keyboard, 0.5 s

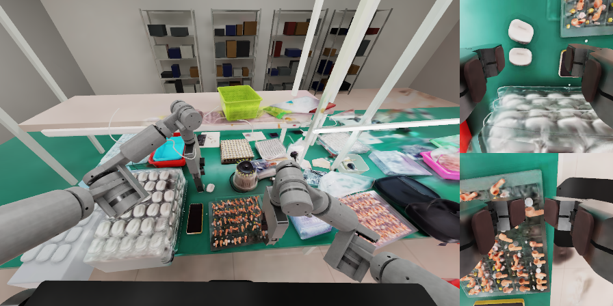R 165 754 283, 1 100 0, 1 0 -100, 27. L -164 682 542, 5 100 4, 6 4 -100, 102. Base. Camera 818, 0 65 76, 100 0 0

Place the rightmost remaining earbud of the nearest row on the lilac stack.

R> d45 r27 w31 q1 j1 x1 L> x1
